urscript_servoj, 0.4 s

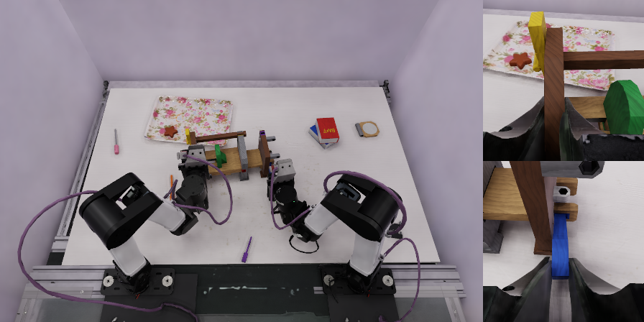R joints 49 105 22 64 36 12, 315 -85 37, 95 19 -25, 20 -98 0, 14. L joints -43 97 22 76 -51 1, 348 159 124, 99 13 2, 13 -99 1, 14. Camera -189 24 952, 53 -1 -85, 0 -100 0
servoj([0.8620, 1.8306, 0.3916, 1.1179, 0.6252, 0.2064]) # right
rq_move(213) # right
servoj([-0.7568, 1.6941, 0.3813, 1.3320, -0.8870, 0.0124]) # left
rq_move(214) # left

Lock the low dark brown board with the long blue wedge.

servoj([0.8331, 1.8390, 0.3984, 1.1558, 0.5895, 0.1851]) # right
rq_move(255) # right
servoj([-0.7657, 1.6948, 0.3748, 1.3266, -0.8436, 0.0136]) # left
rq_move(255) # left
